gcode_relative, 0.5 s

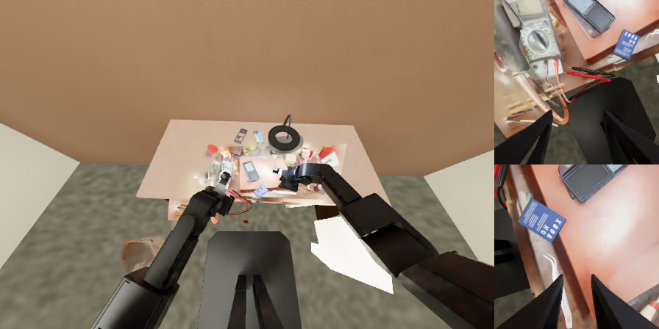R 479 -148 48, 13 38 -91, 95 -30 1, 34. L 380 114 128, 38 -18 -91, -43 -90 0, 61. Base. Camera 217 25 683, 50 -1 -87, 0 -100 1

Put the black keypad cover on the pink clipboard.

T1 G91 G1 X38.5 Y62.3 Z6.9 A1.0 B-0.9 C-18.7 S45.4
T2 G91 G1 X0.0 Y0.0 Z0.0 A0.0 B0.0 C0.0 S61.3
